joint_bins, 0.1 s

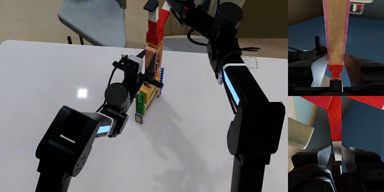R joints 3 130 114 24 -47 67, 638 -113 475, 67 74 8, -34 21 92, 22. L joints -28 133 75 77 4 -3, 539 -53 363, 82 -51 25, 53 85 -1, 31. Camera 6 -11 1023, 50 -2 -86, -4 -100 1

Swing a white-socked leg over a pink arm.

128 129 128 128 128 138 66 128 128 128 128 128 128 0
